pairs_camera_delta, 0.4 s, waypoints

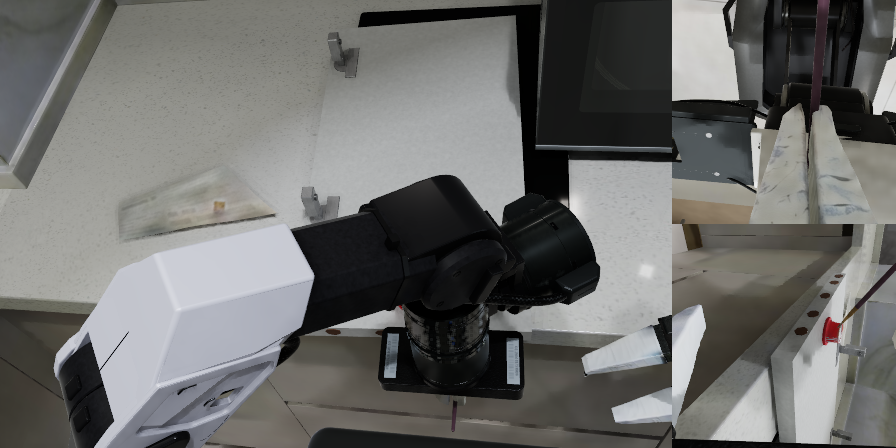R 253 152 626, -85 34 39, -52 -59 -62, 100. L 103 146 585, 18 56 81, 97 0 -22, 4. Camera 696, -19 -55 -81

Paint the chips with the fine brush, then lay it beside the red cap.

R: position x=+0 y=+0 z=+0 rotation rx=-0.1 ry=-0.1 rz=+0.0 grip=+1 | L: position x=-38 y=-37 z=+15 rotation rx=-5.4 ry=+0.1 rz=+0.3 grip=-4
